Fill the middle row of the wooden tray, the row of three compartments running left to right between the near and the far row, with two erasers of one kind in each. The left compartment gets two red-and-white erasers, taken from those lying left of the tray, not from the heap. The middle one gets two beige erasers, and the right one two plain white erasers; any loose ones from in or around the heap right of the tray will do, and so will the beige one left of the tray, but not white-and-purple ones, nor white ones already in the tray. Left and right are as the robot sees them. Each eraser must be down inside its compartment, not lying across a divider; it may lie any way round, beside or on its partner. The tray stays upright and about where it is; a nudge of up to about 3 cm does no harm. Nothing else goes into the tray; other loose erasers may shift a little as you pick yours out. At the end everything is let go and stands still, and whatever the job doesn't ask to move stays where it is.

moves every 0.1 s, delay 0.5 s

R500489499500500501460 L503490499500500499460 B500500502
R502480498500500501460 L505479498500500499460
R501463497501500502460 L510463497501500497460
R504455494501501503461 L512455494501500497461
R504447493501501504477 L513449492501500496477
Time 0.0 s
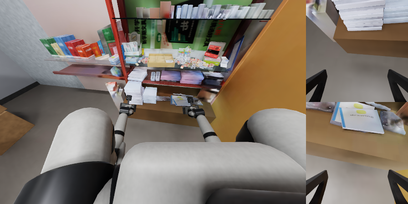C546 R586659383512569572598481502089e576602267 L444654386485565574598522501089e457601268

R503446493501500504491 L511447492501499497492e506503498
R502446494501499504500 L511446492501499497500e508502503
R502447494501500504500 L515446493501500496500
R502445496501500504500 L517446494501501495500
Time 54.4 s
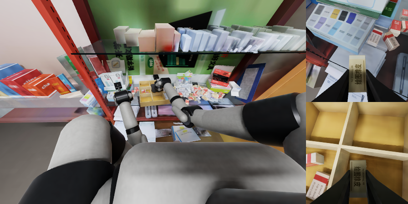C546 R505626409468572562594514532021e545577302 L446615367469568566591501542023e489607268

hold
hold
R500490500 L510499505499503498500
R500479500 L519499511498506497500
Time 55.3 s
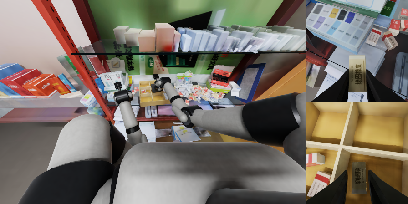C546 R505623409467572562593515532030e545577302 L448614368472569566592500540023e489606270

R533494487501504498500 L536498521497512495500
R524502489499503498500 L525499514498508497500
R523503490500502498500 L525499514498507497500
R528501488501503498500 L531500516497509496500
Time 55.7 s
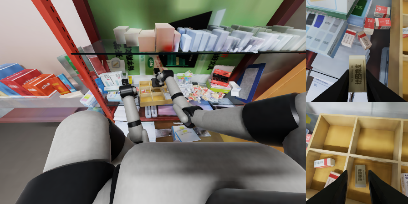C546 R507610408468571563594514532030e547579301 L461614376484574566596497527023e488603275

R535500486502503497500 L539499520496512495500
R525505489500503498500 L527497515498508496500
R525505489500503498500e508511489 L526497514498508496500
R528501487500503499500 L532499516497510495500
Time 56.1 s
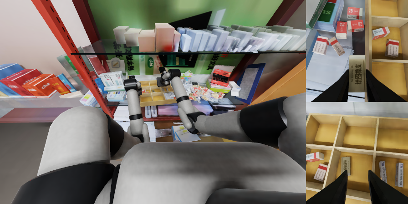C546 R518608404471571565595512529030e552585297 L471613382495576565599494516023e487600281

R535499487501503498500 L538498520497511495500
R527504490500503498500 L527496515498508496500
R525504489500503498500 L529495515498508496500
R528502487501503499500 L532497517497509496500
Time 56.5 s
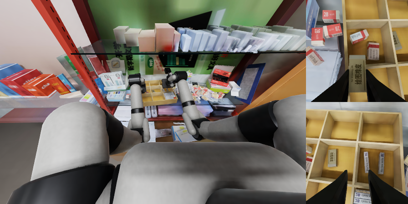C546 R528608400476570567596509526030e557590292 L481613388506579561599489504023e486595287

R535499487502504498500 L537497519497511495500
R525504489 L527495514499508496500
R523504489500502499500 L524495513499506496500
R529500487501502499500 L528498514498506496500
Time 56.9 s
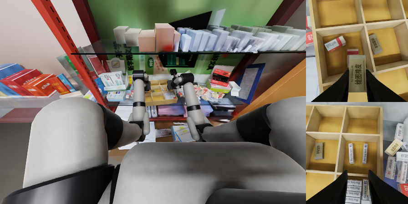C546 R538608396480570569597506522030e562594288 L492613394516581556599485493023e486589293

R538501485501504498500 L533497517498507496500
R523503489 L523494512499505497500
R521503489500502499500 L517500507500503498500e501488506
R525500488501502499500 L513510506e501493503
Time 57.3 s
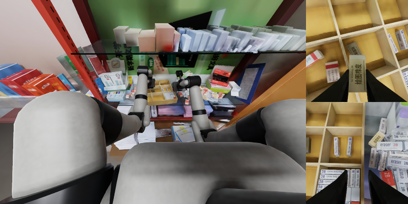C546 R549608392484568572598504518030e566598283 L502613400526582551597481483023e486581300

R530500488501503498500 L510516505
R518503491 L506511502
R510501494 L506508502
R509499495500501500500 L504511502
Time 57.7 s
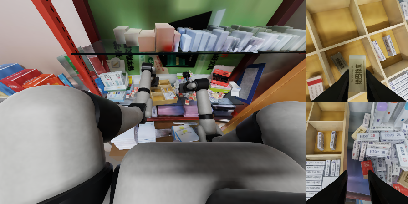C546 R560608388488567573599502514030e571600279 L512611406533581548594476476023e488574304

R510499495 L502516500
R508501495e511498495 L500515499
R507501496e512498496 L500513499
R507500499 L501512498
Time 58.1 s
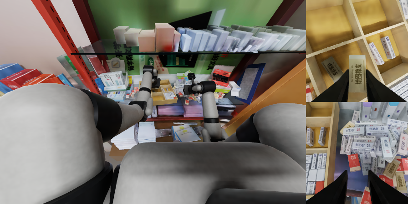C546 R568608385491567574599500512030e575601275 L514616407533581548594476476023e489572305

R504499500 L501512498
R502498500 L502512499
R502498500 L502512499
R502499500 L502509499
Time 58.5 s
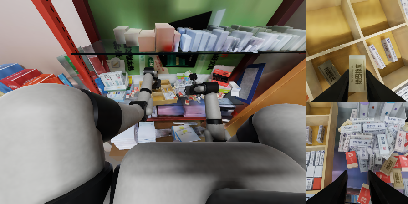C546 R571608383491567574599501511030e577601274 L515620407533581548594476475023e489572305

R502499500 L501505499
L500504499
L499503499
L500503499
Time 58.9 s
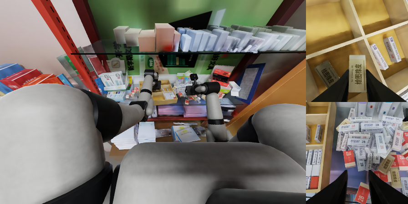C546 R571608383491567574599500511030e578601274 L515624407533581548594476476023e489572305

L500503499
hold
hold
hold
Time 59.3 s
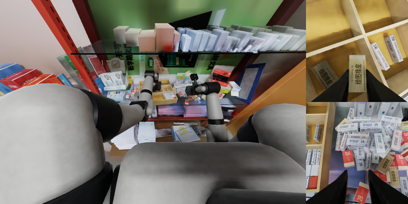C546 R572608383492567574599500511030e578601274 L516624407533581548594476476023e490572305

hold
hold
hold
hold
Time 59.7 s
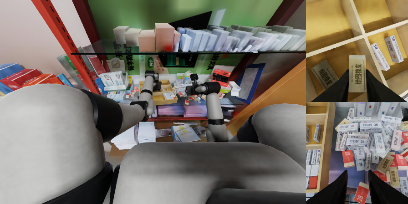C546 R572608383492567574599500511030e578601274 L516625407533582548594476476023e490572305

L499499500500500500514
L499499500500500500507
hold
hold
hold
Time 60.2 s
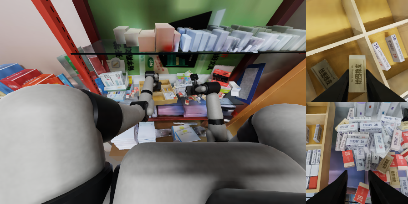C546 R572608383492567574599500511030e578601274 L516625407532582548594476476023e490573305

hold
hold
L501492500
L501483500
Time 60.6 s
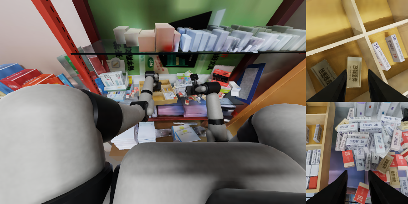C546 R572608383492567574599500511030e578601274 L516625407532582548594476476030e490573305

L496471495504500497500
L492464489508500495500
L488471481510500492500
L485482476509500492500
L490490479506501494500
L496490486504501495500
